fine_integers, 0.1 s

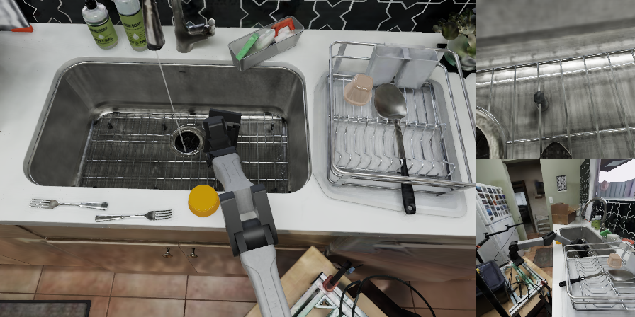R 578 -326 43, 55 -51 -66, -75 -65 -12, 47. Camera 150 0 1001, 33 -31 -89, -69 -73 0
57820,-32593,4302,23968,-11756,11515,4681

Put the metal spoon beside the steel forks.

57720,-32639,4196,24071,-11515,11482,4311
